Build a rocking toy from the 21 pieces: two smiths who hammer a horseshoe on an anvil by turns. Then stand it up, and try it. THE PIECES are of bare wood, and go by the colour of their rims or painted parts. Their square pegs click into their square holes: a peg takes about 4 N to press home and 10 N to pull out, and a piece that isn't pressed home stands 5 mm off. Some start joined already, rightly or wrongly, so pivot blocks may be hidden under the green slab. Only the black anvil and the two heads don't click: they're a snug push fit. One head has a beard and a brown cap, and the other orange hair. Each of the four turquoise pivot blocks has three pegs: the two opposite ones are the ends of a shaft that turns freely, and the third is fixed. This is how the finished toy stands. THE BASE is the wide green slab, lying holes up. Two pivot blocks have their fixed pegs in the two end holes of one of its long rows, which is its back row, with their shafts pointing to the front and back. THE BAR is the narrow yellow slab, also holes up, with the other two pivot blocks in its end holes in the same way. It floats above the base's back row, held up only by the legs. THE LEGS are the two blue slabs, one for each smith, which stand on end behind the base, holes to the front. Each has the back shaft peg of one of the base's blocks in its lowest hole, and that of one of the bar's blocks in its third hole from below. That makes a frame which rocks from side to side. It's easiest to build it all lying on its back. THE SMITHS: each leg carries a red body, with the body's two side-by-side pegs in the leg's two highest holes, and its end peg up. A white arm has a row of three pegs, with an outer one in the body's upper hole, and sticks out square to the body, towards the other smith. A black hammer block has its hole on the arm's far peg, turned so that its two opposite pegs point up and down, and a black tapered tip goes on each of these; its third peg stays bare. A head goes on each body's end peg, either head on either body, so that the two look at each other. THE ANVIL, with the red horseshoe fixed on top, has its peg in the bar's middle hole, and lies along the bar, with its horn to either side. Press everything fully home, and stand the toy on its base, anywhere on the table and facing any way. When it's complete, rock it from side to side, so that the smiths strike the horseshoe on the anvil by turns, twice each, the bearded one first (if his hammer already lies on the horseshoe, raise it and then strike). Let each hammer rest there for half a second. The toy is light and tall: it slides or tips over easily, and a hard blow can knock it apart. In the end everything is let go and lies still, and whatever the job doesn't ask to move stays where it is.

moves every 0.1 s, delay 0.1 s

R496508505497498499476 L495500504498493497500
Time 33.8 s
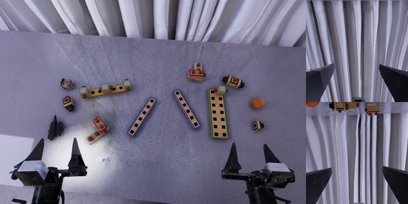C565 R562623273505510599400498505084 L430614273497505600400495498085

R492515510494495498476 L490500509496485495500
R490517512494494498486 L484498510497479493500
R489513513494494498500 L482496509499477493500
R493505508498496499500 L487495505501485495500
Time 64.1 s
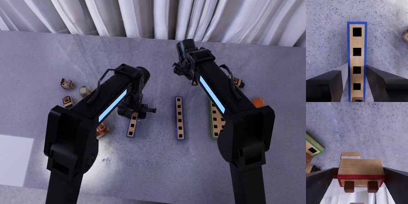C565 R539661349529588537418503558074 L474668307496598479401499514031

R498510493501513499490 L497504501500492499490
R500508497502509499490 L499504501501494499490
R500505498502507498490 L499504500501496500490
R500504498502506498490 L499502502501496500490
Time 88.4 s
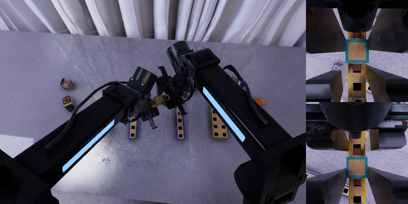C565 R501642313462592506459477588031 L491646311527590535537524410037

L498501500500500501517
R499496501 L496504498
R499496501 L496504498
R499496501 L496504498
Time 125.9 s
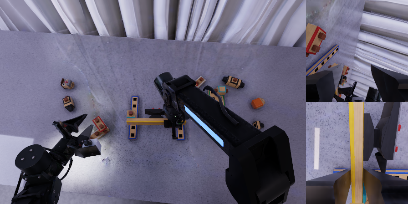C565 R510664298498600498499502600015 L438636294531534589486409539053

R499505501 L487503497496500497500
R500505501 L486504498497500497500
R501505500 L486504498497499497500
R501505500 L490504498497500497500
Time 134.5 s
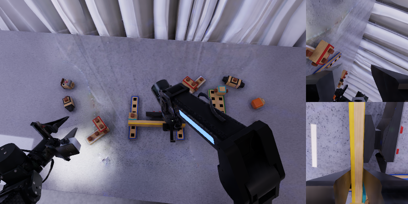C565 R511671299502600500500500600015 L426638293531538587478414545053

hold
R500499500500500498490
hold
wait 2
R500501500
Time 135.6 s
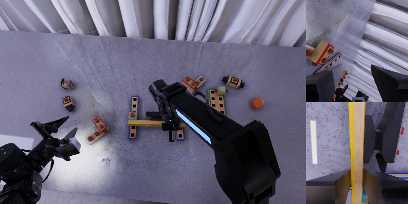C565 R511670299506600500500500600015 L426638293531538587478414545053

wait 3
R500500500
R500499500500500501490
hold
R500500500
R500500499500499500490
hold
R500500499500499498490
R500501499500498497490
hold
hold
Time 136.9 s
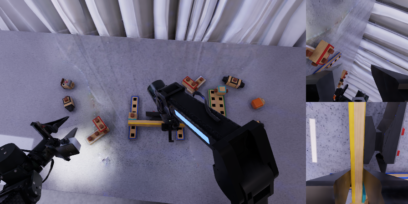C565 R511671299508600500500500600015 L426638293531538587478414545053

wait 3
R500500500500500500490
R500500500500500498490
R500501500
R500501500500500497490
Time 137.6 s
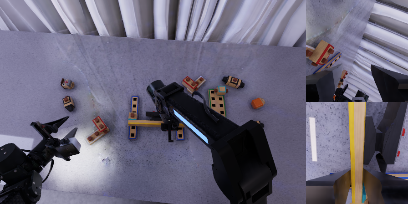C565 R511671299510600500500500600015 L426638293531538587478414545053

R500502500499500496490
hold
hold
hold
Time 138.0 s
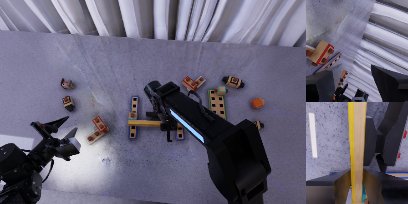C565 R511671299513599499499501600015 L426638293531538587478414545053

hold
R500500500500500501490
R500499500500500502490
hold
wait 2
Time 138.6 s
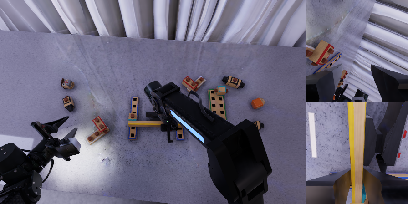C565 R511671299513599500498501600015 L426638293531538587478414545053

R500499500500501501490
hold
hold
R500499500500501499490
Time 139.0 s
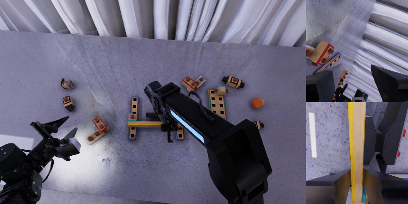C565 R511671299513599500498501600015 L426638293531538587478414545053

hold
hold
hold
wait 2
R500501500500500498490
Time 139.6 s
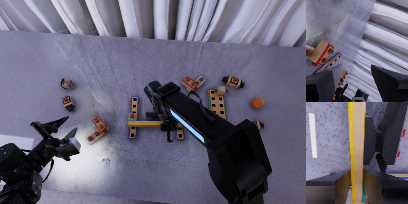C565 R511671299513599500499501600015 L426638293531538587478414545053

hold
R500502500500500497490
R500503500500500496490
R500502500500500497490
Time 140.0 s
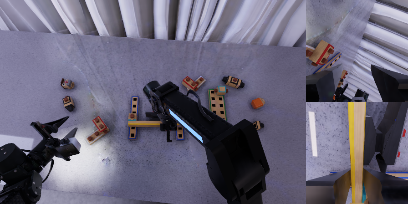C565 R511671299516599499499501600015 L426638293531538587478414545053

hold
hold
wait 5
R502505498499500498490
R503509496498500497490
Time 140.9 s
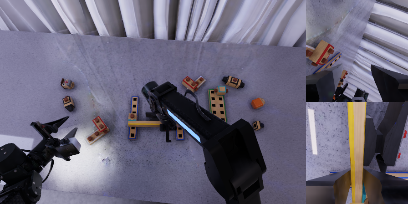C565 R511671299517598499499501600015 L426638293531538587478414545053

R504510494498500496490
R504510493497499497490
R506512491495499497490
R507513490494499498490
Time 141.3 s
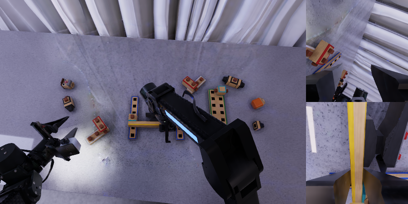C565 R511672299520598500499500600015 L426638293531538587478414545053

R508515488493499497490
R508516488493499497490
R508515488493500498490
R508515488494500498490
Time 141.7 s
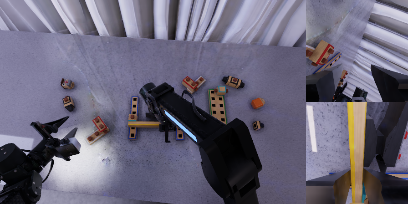C565 R511672299520598499499501600015 L426638293531538587478414545053

R507515488494499498490
R507515488493499498490
R508515488493499498490
R508515488493500498490
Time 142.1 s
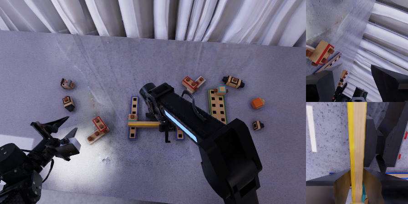C565 R511672299521598500499500600015 L426638293531538587478414545053

R507515488494500498490
R507515488493500498490
R507515488493499498490
R504508494497500499518
R500500500500500500518
R500498500500500500513
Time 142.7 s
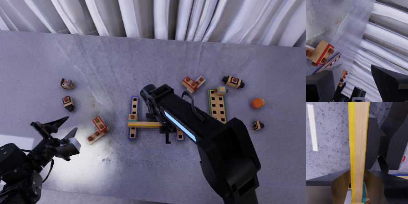C565 R513676296523597495499505600030 L426638293531538587478414545053

R495490507503500502500
R496492505503499502500
R497493504
R497493504
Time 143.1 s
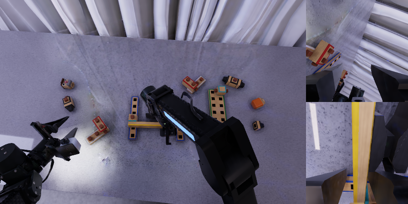C565 R512675296523597496500504600032 L426638293531538587478414545053

R497493505
R498495504
R498497503
R499498501
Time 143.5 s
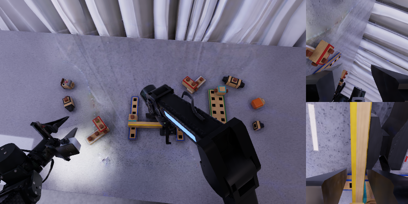C565 R512674298521598498499502600032 L426638293531538587478414545053

hold
hold
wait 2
R498492500
R496484500
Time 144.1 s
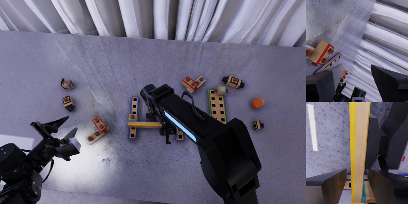C565 R511673298521598499499502600032 L426638293531538587478414545053

R494474500
R494469499
R507466500501494498500
R519464501503487496500
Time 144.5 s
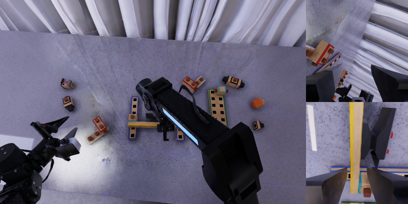C565 R509662298521598501496500600032 L426638293531538587478414545053

R527467504504482494500
R528472505504481493500
R526479506504480493540
R525482507505480494540
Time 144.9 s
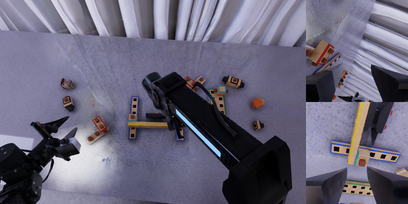C565 R519650299526596511473497596045 L426638293531538587478414545053

R525487509506480495539
R525490510506480495520
R524493510506480495508
R523495510506480494500
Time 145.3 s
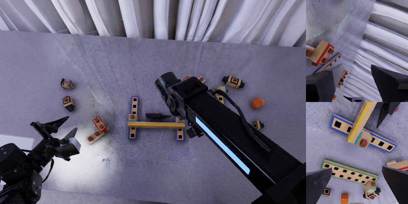C565 R529646301528594522450494586083 L426638293531538587478414545053

R522497511506480494500
R522498512507480495500
R522499512507480495500
R522500513507480495500
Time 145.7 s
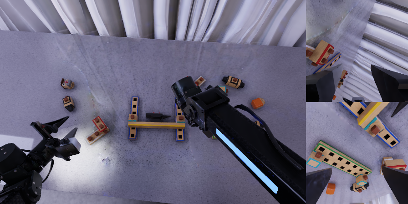C565 R538647303526590534430494571083 L426638293531538587478414545053

R522502513507480495500
R521503512507480495500
R519505512507480496500
R518508513508479497500
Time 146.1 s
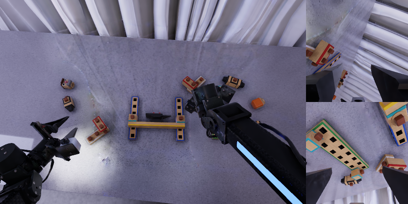C565 R547649305523587544414496552083 L426638293531538587478414545053

R518512514508479497500
R518514514508479496500
R517517514508479496500
R515517514508481497500
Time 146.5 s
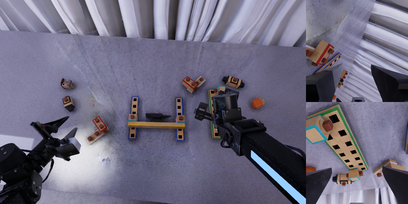C565 R556657306515583553404499529083 L426638293531538587478414545053

R510513513507485498500
R506510511506488499500
R504508510506491499500
R504508509505492500500
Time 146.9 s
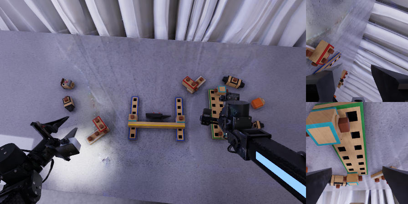C565 R560664308510581558401501515083 L426638293531538587478414545053

R503506508505494500500
R502504508504495500500
R501503507504495500500
R501503507504495501500
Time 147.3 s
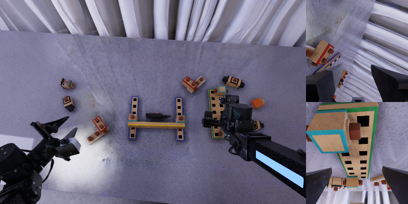C565 R562667309508580560400502510083 L426638293531538587478414545053

R502503506504496501500
R502503506503496501500
R500500506503497501500
R498498506503498501500
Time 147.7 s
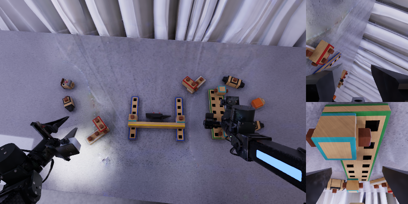C565 R563669309506579561400503506083 L426638293531538587478414545053

R498497506503499501500
R498497505503499501500
R498497504503499501500
R498497504503499501500
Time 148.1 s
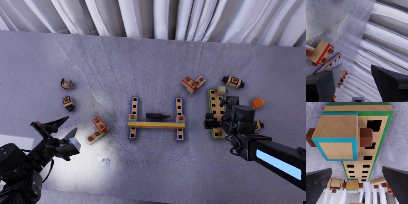C565 R563669310505578562400503505083 L426638293531538587478414545053

R498498503
R499498502
hold
hold
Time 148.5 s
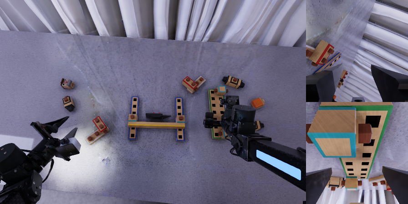C565 R563668311504577563400502505083 L426638293531538587478414545053

hold
R500504504
R500509508
R500511510
R500508510
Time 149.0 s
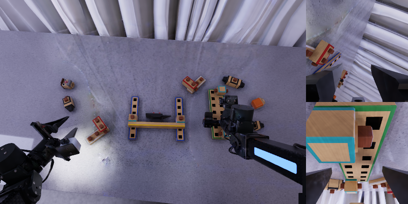C565 R563671313504578563400502504083 L426638293531538587478414545053

R501506509
R501505507
R501504505
R500504505
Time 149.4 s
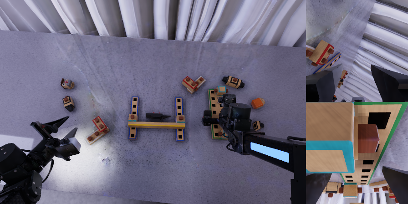C565 R563674315504577563400502504083 L426638293531538587478414545053

R500504506
R500503505
R501502503
R501501502
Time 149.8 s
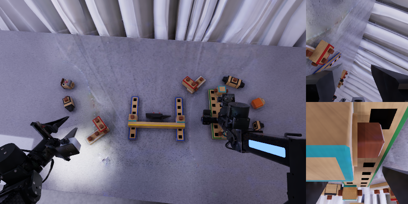C565 R563675316504577563400502504083 L426638293531538587478414545053

R500501502500500500467
R500501502500500500467
R500500502500500500479
R500500501500500500488
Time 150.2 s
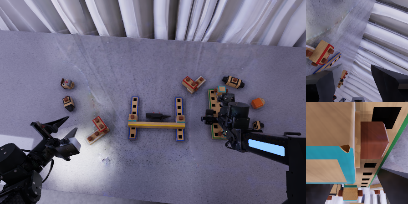C565 R563675317504577563400502504063 L426638293531538587478414545053

R500501501500500500488
R500501501500500500488
R500494501 L508500507498504499491
R500488500 L516500514496509498491
R500481499 L522501516495512498494
R500475501 L524503514494513498500
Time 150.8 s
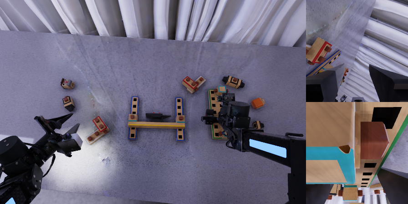C565 R563673316504578562400502504063 L431637297539540583482415550045

R493468505500497501490 L522503511495512498500
R486465506497495503490 L519503508496510498500
R481463507496493504490 L519503507496509498500
R488477502496495503490 L512502504497506499500
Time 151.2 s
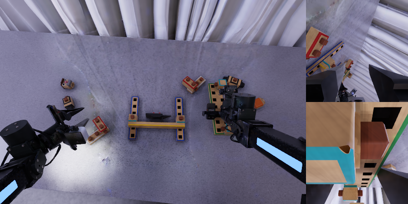C565 R560662318500579561400500500063 L438638301549543576486418555045

R487479501495495503490 L512502503497506499500
R482474501494494503490 L516502505496507499500
R476465505495492504490 L520502506496509499500
R484476503497494503490 L513502503497506499500
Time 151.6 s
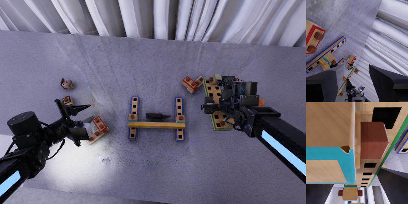C565 R553652320491583555400494492063 L444637304556545569491420560045

R483480500495494504490 L513503502497506499500
R478477499493492505490 L517502504497507499500
R471471502493490506490 L520502505496509498500
R468476499491489507490 L523502504495510498500
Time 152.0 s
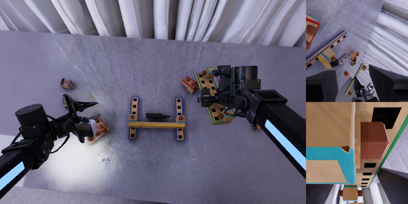C565 R545643322481586548402488484063 L449637306562547563496422563045

R466481495489489508490 L525502504495510498500
R472485494491490507490 L521502502496509498500
R470486493491490507490 L521502502496509498500
R467486492489489508490 L525502502495510499500
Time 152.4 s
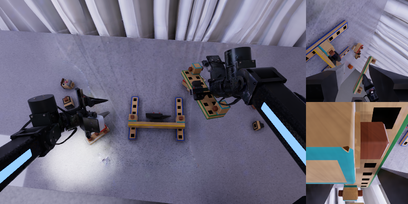C565 R535637322469588535406477474063 L457637308569548553501425566045

R471489492491491507490 L521502501496509499500
R471490489490491508490 L522503499495509499500
R468489488489490508490 L526503500495510498500
R472490488491491507490 L521503499496508498500
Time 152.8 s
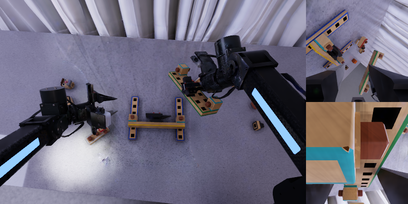C565 R523633320457588520412465467063 L465637309575550543509428569045

R471495484490491508490 L523503497495509498500
R468497483488491509490 L527502498494510499500
R473498486490492508490 L522502497496509499500
R474505484490492508490 L521503495495508499500
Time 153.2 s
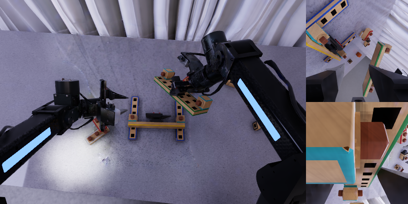C565 R512633316448585505420453464063 L475637308580551531516431571045

R475511484489493508490 L521503496495508499500
R473512483489493508490 L522502496495508498500
R478511485492494508490 L519503495496508498500
R484509489494496507490 L514503496497506499500
